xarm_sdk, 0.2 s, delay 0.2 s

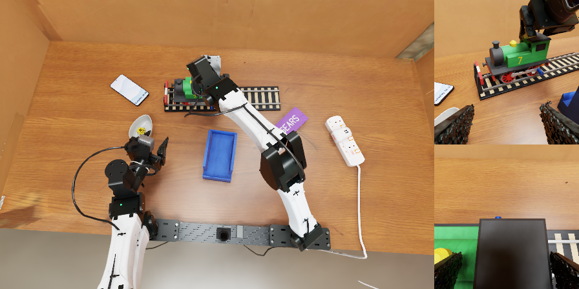R 508 72 148, 68 7 -73, 7 -100 -3, 73. L 279 229 169, 93 -30 -22, -31 -95 -1, 56. Camera 28 31 901, 31 1 -95, 5 -100 1
right.set_servo_cartesian([508.5, 72.3, 148.3, -177.8, -42.9, 2.7])
right.set_gripper_position(660)
left.set_servo_cartesian([278.6, 228.7, 168.8, -176.2, -77.4, -21.9])
left.set_gripper_position(504)

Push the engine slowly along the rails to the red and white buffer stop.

right.set_servo_cartesian([509.1, 81.8, 140.4, -179.1, -42.5, 2.6])
right.set_gripper_position(662)
left.set_servo_cartesian([278.6, 228.7, 168.9, -176.1, -77.5, -21.9])
left.set_gripper_position(508)
